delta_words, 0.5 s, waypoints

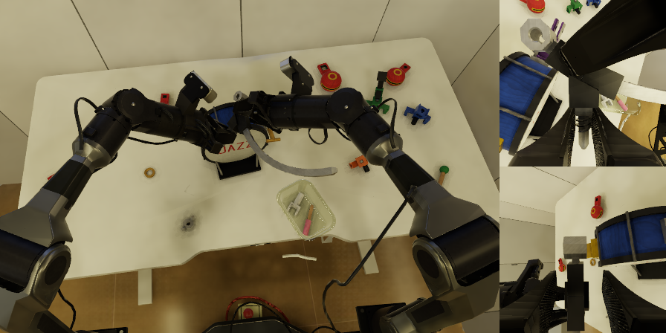R -8 613 410, -77 54 35, 60 80 7, 45. L -48 637 373, 71 68 19, 53 -33 -78, 15. Camera 868, 0 90 43, 100 1 0

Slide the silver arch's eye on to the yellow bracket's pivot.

R left 4 away 5 tipaway 1 cw 1 close 45 L left 2 up 18 away 5 tipaway 2 ccw 1 tipright 2 close 15
